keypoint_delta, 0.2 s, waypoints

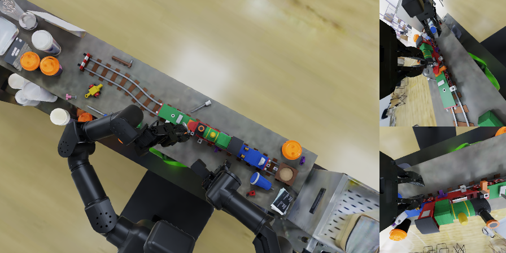R 154 1367 -74, 24 91 35, 63 -42 65, 29. L -12 1258 69, 57 82 11, -45 19 87, 12. Camera 1438, 0 100 8, 100 0 0

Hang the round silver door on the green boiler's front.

R500500500497502498503498503 L502507495522484496507492514
